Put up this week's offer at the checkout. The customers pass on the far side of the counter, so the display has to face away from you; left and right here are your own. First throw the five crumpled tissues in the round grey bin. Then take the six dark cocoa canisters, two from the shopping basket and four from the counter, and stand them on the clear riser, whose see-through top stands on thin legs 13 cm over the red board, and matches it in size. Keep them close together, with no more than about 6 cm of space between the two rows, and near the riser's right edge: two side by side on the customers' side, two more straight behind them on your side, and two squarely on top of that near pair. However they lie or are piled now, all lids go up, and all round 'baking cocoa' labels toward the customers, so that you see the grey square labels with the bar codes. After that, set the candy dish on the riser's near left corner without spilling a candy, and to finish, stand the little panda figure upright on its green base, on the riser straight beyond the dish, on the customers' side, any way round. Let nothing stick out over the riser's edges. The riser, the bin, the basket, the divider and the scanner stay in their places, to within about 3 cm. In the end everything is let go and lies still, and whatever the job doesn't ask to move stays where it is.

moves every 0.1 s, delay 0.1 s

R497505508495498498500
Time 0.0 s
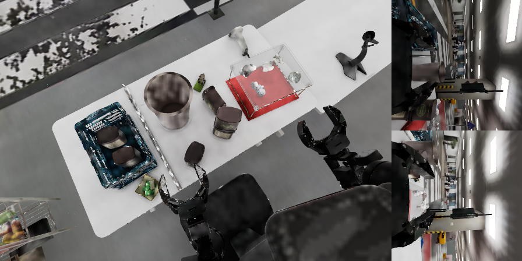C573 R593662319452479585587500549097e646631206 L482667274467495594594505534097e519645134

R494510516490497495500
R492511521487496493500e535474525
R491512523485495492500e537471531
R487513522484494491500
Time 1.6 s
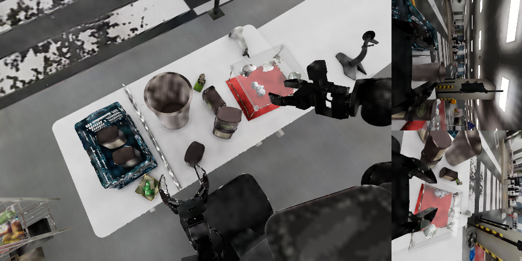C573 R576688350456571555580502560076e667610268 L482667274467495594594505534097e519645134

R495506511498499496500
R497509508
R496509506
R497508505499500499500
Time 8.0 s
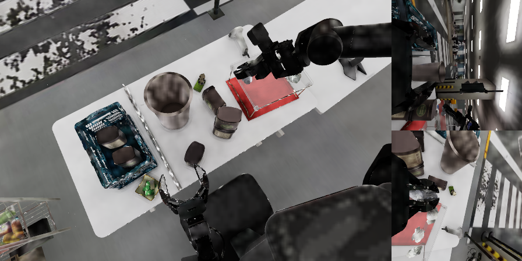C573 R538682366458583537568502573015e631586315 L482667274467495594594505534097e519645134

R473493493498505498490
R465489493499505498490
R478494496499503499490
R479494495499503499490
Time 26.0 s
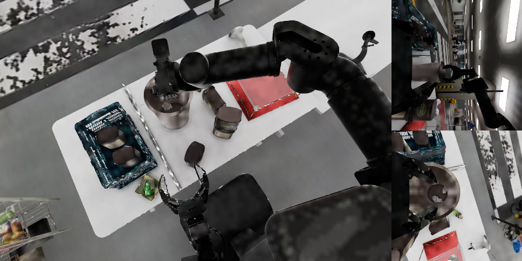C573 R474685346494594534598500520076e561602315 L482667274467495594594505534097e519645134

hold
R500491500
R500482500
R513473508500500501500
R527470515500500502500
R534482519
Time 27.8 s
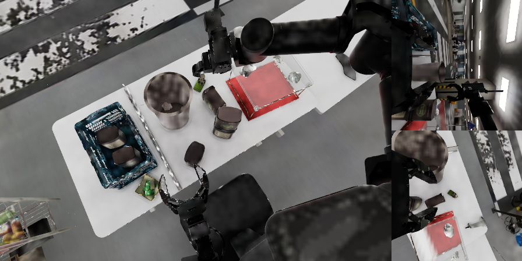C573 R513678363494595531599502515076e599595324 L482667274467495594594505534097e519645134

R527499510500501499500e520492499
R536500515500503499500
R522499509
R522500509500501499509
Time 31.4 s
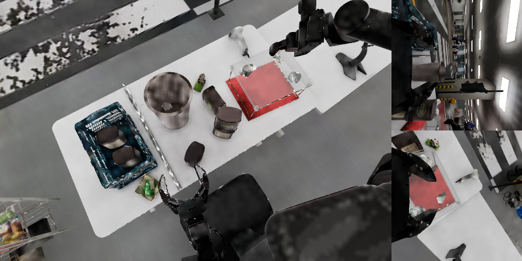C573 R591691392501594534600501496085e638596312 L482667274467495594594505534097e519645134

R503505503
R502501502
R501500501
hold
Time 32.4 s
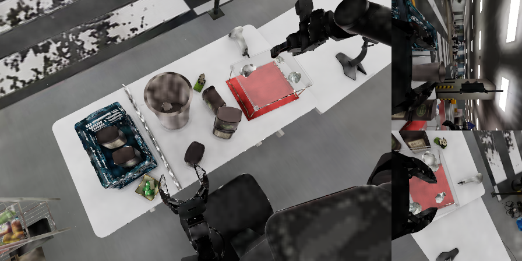C573 R592693394496595531599499514077e634596314 L482667274467495594594505534097e519645134

R502494506496483498500
R502493506496484497500
R502492505496484496500
R501492504496484496500
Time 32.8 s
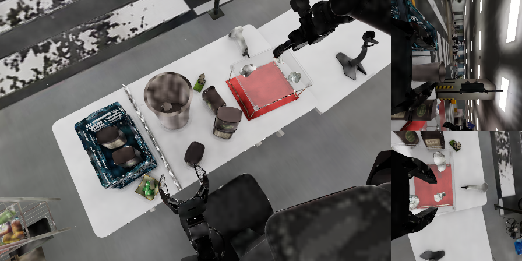C573 R593692395493597524592497539077e627593318 L482667274467495594594505534097e519645134

R501493504496485496500
R501494503496485496500
R502494503496485496500
R502493502495485496500
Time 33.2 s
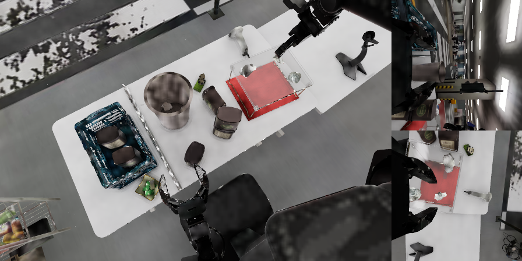C573 R593690396493599515580496560077e618591321 L482667274467495594594505534097e519645134

R502492503495485495500
R502492503495485495500
R502493502494485495500
R503510502495487496500
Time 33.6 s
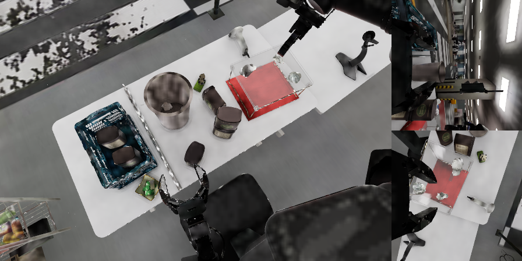C573 R593687396497600504562499579077e609591323 L482667274467495594594505534097e519645134

R502526503496489496500
R505537499497494497500
R504536499
R504529500
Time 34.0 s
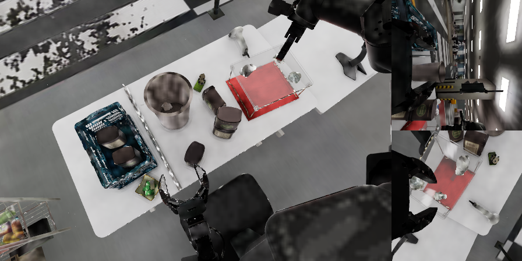C573 R594699396500600500553500585077e602597324 L482667274467495594594505534097e519645134

R501521500
R499517500
R500510500500501500460
R500504500500501500460
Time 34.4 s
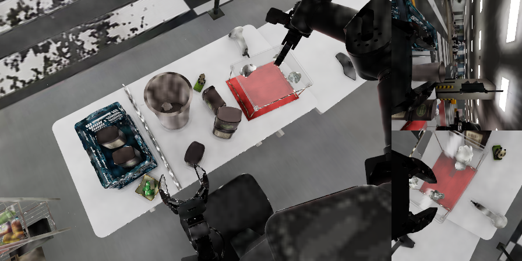C573 R594706396501600500554500584069e599603324 L482667274467495594594505534097e519645134

R500500501500500500460
R499499500500500500460
R500499500501500500462
R500500500500500501472
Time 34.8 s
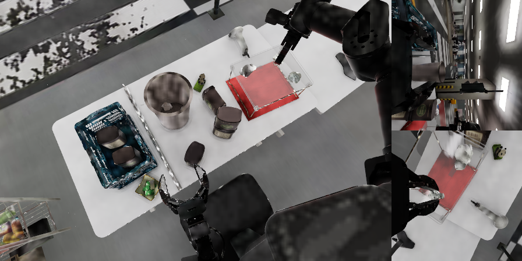C573 R594706396501600500554499584029e599604324 L482667274467495594594505534097e519645134

R500500500500500501472
R500500501500500500472
R500493500
R500486500
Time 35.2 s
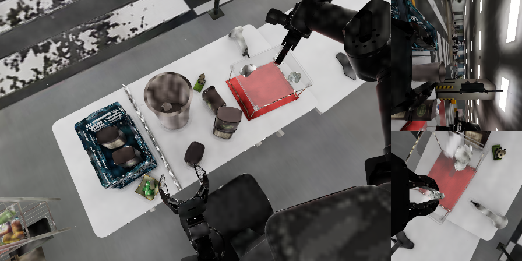C573 R594706396500600500554500584029e600602324 L482667274467495594594505534097e519645134

R500478501
R500473502
R500482502
R500493501
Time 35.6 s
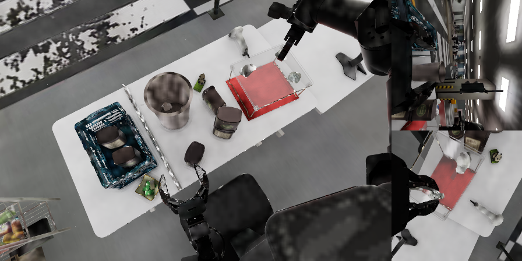C573 R594698396500600500554500584029e602597324 L482667274467495594594505534097e519645134

hold
hold
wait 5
R486496496500498502490
R472491491500496504490
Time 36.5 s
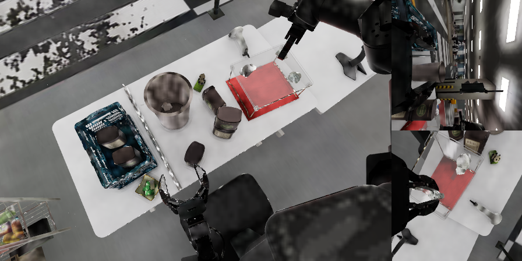C573 R593697396500600500553500585029e603595324 L482667274467495594594505534097e519645134

R474491492499496504490
R474491492499496504490
R470490490500495504490
R464488488500495505490
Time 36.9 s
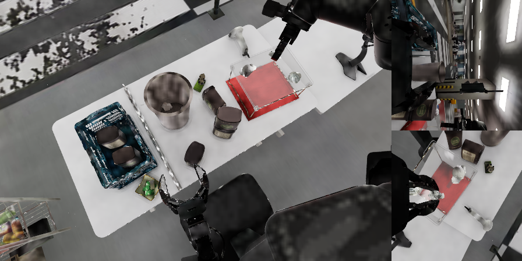C573 R583694393495600499549503587029e604592324 L482667274467495594594505534097e519645134

R477492492499497504490
R477493492499497504490
R471491490500495504490
R464488488500494505490
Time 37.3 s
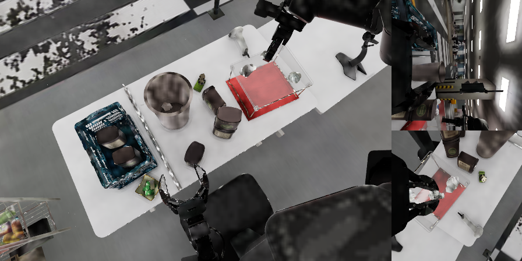C573 R571690388489599499542506590029e605588324 L482667274467495594594505534097e519645134

R476492492500497504490
R477492491500497504490
R471491488500496505490
R464488487500494506490
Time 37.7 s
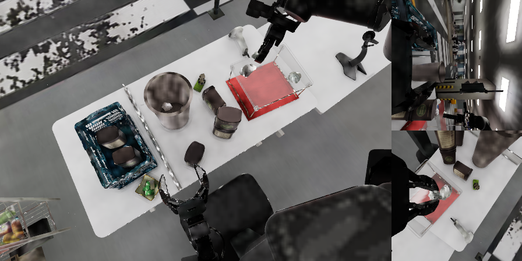C573 R562687385484599498538508592029e605586323 L482667274467495594594505534097e519645134

R477492492500496504490
R477492491501496504490
R471491488501496505490
R464489486500495506490
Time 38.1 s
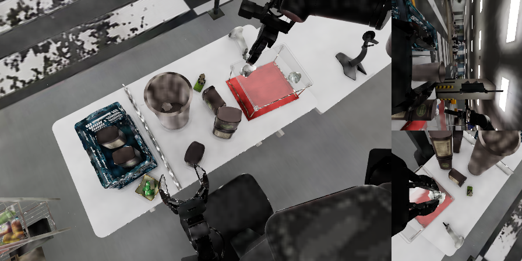C573 R552684381479598498532509594029e605583323 L482667274467495594594505534097e519645134

R477492491500496503490
R476492490501496504490
R470491488501495505490
R465489485501494506490
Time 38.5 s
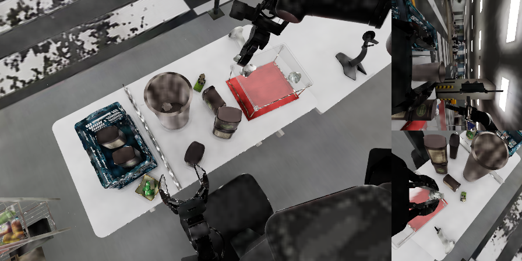C573 R540680376472596497525510596029e604582323 L482667274467495594594505534097e519645134

R477493491501497504490
R477493490501497504490
R471492487501496505490
R464489483501494506490
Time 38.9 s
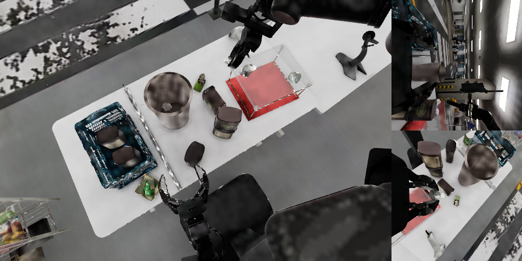C573 R531678373468595498520510597029e603581323 L482667274467495594594505534097e519645134

R477493489501496504490
R477493489500496504490
R471492487501496504490
R464491483501495505490
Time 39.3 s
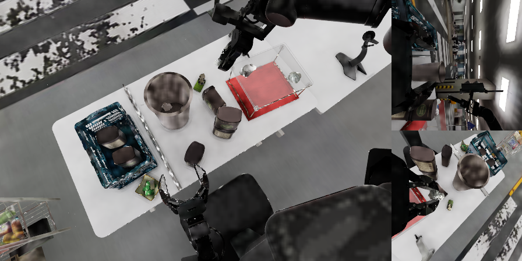C573 R519674367462592497513509599029e601580323 L482667274467495594594505534097e519645134

R477495488500496504490
R478497489500497504490
R472496485501496505490
R465494481501495506490
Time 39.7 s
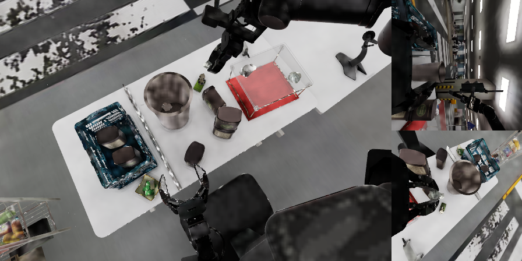C573 R510672364457590497509508599029e599580323 L482667274467495594594505534097e519645134

R478497487500497503490
R478499487500497504490
R471499485501496506490
R465499480501494506490
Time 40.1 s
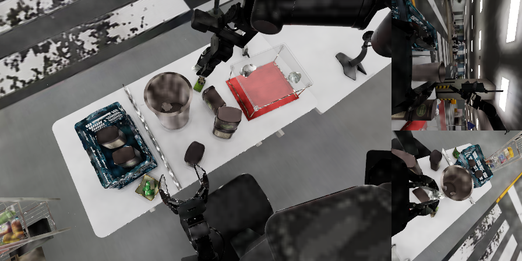C573 R498670358450587496502506600029e596581323 L482667274467495594594505534097e519645134

R478499486500496504490
R478502487501497505490
R472504486502496507490
R467506479501494507490
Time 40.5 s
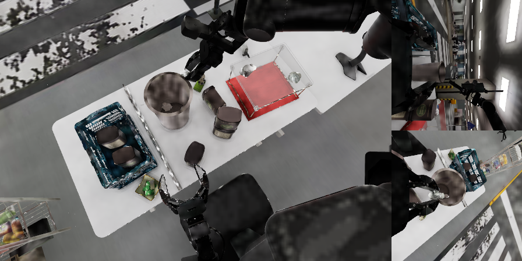C573 R489670354445583495497504600029e593583324 L482667274467495594594505534097e519645134

R480505487500497504490
R482511489500497505490
R478515489501497506490
R479519487501496505490
